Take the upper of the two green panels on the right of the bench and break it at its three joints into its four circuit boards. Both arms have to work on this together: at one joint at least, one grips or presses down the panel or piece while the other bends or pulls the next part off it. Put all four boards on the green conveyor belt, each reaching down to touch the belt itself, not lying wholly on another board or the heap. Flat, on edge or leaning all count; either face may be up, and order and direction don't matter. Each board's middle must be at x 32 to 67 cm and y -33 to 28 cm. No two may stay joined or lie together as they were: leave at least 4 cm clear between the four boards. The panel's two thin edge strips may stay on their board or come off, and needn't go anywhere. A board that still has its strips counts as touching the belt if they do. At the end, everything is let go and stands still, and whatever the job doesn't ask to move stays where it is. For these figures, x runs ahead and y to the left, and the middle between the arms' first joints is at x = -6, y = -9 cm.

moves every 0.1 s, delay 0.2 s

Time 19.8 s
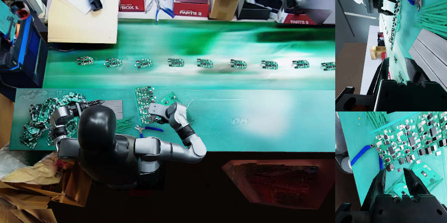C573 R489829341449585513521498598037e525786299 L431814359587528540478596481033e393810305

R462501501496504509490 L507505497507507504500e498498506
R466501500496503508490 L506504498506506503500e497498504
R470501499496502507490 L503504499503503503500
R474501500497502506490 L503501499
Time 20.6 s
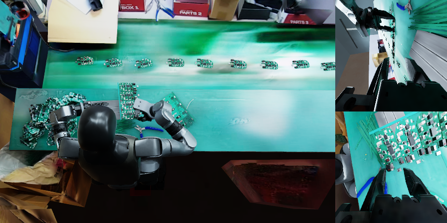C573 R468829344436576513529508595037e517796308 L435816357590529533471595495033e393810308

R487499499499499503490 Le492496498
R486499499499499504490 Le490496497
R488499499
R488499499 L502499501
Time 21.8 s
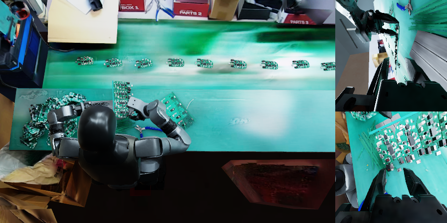C573 R461829345432572514532512594037e513800311 L435816357590529533471595495033e389808307

R495498498
R496498498
R496499499
R498499499
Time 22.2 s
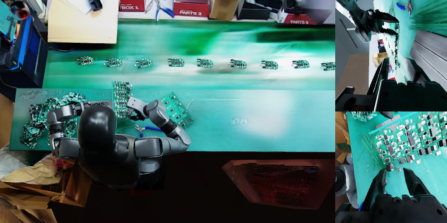C573 R460829345432572513531513594037e512800311 L435816357590529533471595495033e389808307

hold
hold
hold
hold
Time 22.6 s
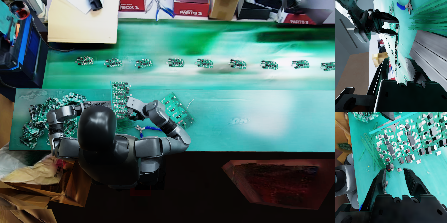C573 R459829345431571512530513594037e512800311 L435816357590530533470595495033e389808307

L512505505497500502500
L523510510494499503500
L530512512495500502500
L529512510
L519509507e506502506
L511506504e499499502
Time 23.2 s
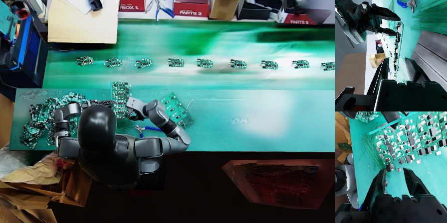C573 R459829345431571512530513594037e512800311 L442819360589532532469595490033e392809309

L505503502500500502489
L506499501501500500489
L503498501501500499472
L502498501500500499477
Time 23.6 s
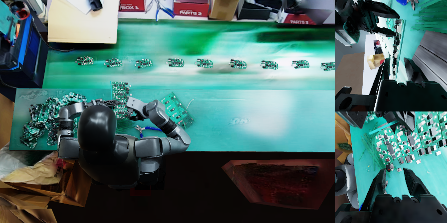C573 R459829345431571512530513594037e512800311 L446822361588534532467594489026e394809310

L501500501500500500491
L500500500500500501494
L500500500500500500494
L500500500500500500494
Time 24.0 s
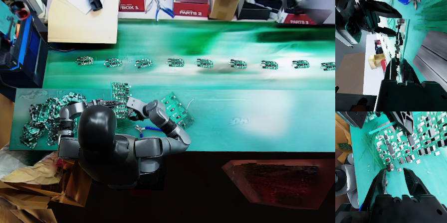C573 R459829344431571512530513594037e512800311 L447821361589533532468594490007e394809310

R500498501493497499490
R501496501486494498490
R501496499481492498490
R501497496480492499490 L500502499
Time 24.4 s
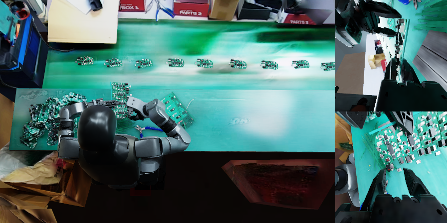C573 R460828345431572508528516594037e512799313 L447821361589533533469594490007e394809310

R501498493484494499490 L501501499e494497501
R502497491487495500490 Le494497501
R503495490494498500490
R504493493501501500490 L501498501
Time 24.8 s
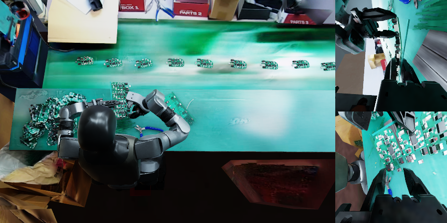C573 R460826344433573488521535592037e512795322 L446821361588534532468594489007e394809310

R503494495 L500496501
R503493499504503500490 L500496501
R504493500504503500490 L500497501
R504494499504503500490
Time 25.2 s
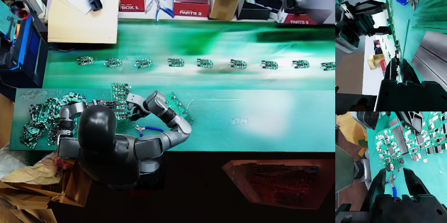C573 R461824341433573487520535591037e513794321 L447822361588535532467594490007e393809310

R504494500504503500490
R503494500504503500490e506495496
R504494500504503500490e507495496
R503495499503502500490
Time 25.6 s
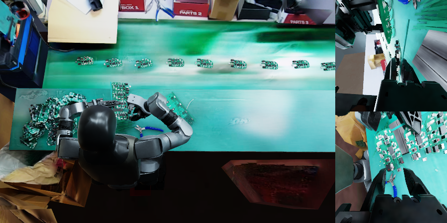C573 R462822341432573492522530593036e514794319 L447821361588534532468594490007e393809310

R501497500
R502499501
hold
hold
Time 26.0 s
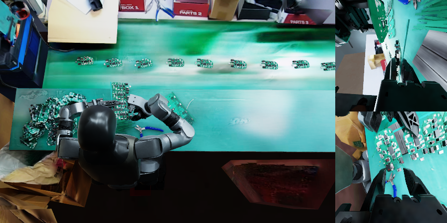C573 R463821341432573496523526594036e516793318 L447821361589533532468594490007e392809310

hold
hold
hold
hold
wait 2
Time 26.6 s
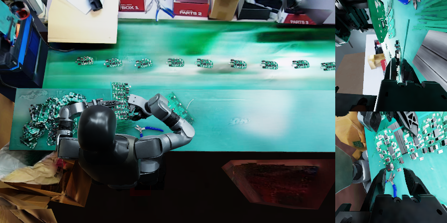C573 R463821341432573497524527593036e516793318 L447821361588534532468594490007e392809310

hold
R508500506500505499490
R517500512500510497490
R527500520500515495490
R531499524500518494490
R524499518501514495490
R524499518501514495490
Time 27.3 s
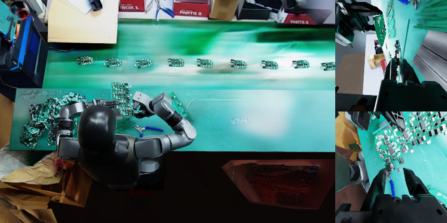C573 R469821345435576504536526589036e518792316 L447821361588534532468594490007e392809310

R529500522501516494490
R525500519501514495490
R526500521501515495490
R530499524502517494490
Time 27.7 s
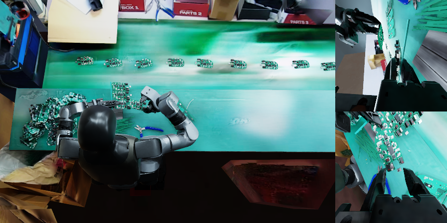C573 R477821350441580514553524581036e519790316 L447821361589534532468594490007e392809310

R526499520501514494490
R525501523502515494490
R526504527502517493490
R521504522501514494490
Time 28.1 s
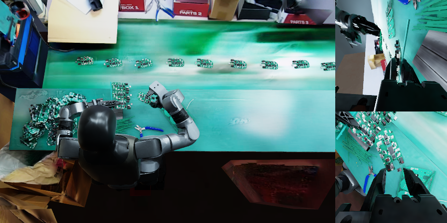C573 R485821357449583524567521571036e520788316 L447821361589534532468594490007e392809310

R521507524501514494490e497496510
R522510528501516493490
R515508523500513496490
R516510524500514495490
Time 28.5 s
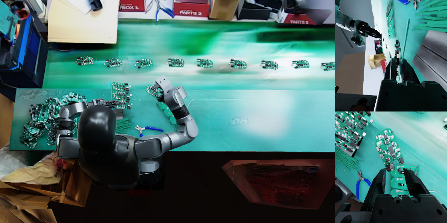C573 R493824365461586533581514558036e519788319 L447821361589534532468594490007e392809310

R520511528500516493490
R518508524501513494490
R521510524501515493490
R522511529501517492490
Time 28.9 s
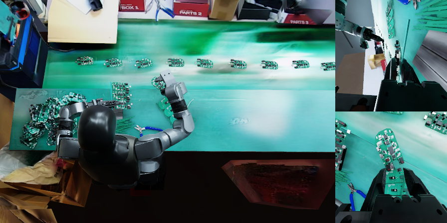C573 R497827374472588538590511543036e515788325 L447821361589534532468594490007e392809310

R516507524501513494490
R516510519501515492490
R511514518502516492490
R505510516502512494490
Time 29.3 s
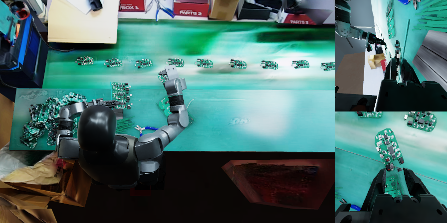C573 R502832381485590541596505526036e510789330 L447821361589534532468594490007e392809310

R509508512502512493490
R504509510502511493490
R500510510502511494490
R503504509502507495490
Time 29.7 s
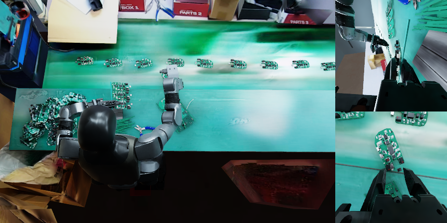C573 R503838385496591542599499511036e504792332 L447821361589534532468594490007e392809310

R503502508503504495490
R502501508503503496490
R499501508503502497490
R501502506502502496490
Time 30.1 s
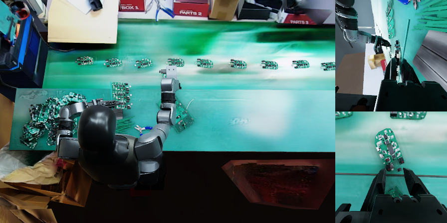C573 R502842386504591542600495501036e499794334 L447821361589534532468594490007e392809310

R500500507502501496490
R499500507502500497490
R500499507502499497490
R499498507503498498490
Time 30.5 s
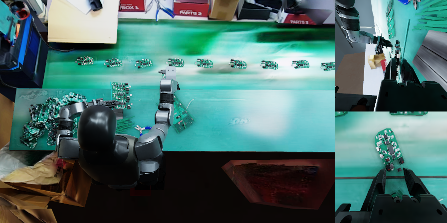C573 R502844386506591541600494497036e497795334 L447821361589534532468594490007e392809310

R499498506502498498515
R499498505502498498515
R498498503501498498513
R497498502
